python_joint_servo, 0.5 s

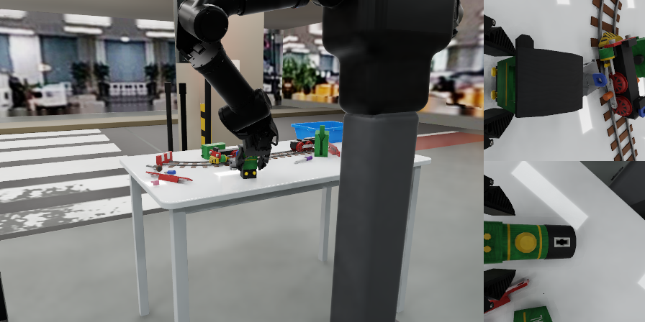R joints 95 -116 -63 -89 0 -18 59, 374 -324 97, -15 17 -97, 76 65 0, 62. L joints -26 77 -96 -122 63 -13 40, 300 247 48, 69 -19 -70, -26 -96 0, 59. Camera -729 828 344, 86 -46 -23, -47 -88 0
right.servo_j([1.649, -2.022, -1.094, -1.552, 0.003, -0.318, 1.029])
right.gripper.move(0.062)
left.servo_j([-0.449, 1.351, -1.671, -2.122, 1.095, -0.225, 0.690])
left.gripper.move(0.059)

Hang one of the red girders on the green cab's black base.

right.gripper.move(0.063)
left.servo_j([-0.406, 1.516, -1.714, -2.291, 1.015, -0.268, 0.722])
left.gripper.move(0.060)
